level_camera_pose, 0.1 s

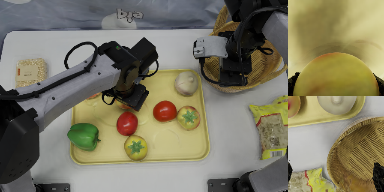R 220 550 265, 1 100 -2, 11 2 99, 93. L -46 668 218, 0 100 0, 89 0 -46, 75. Camera 721, 1 95 32, 100 -1 0
R555637316501600498511502599093 L488667304500600500589500454075

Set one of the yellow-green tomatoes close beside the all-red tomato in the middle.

R555637316501600498511502599094 L488668304500600500589500455069
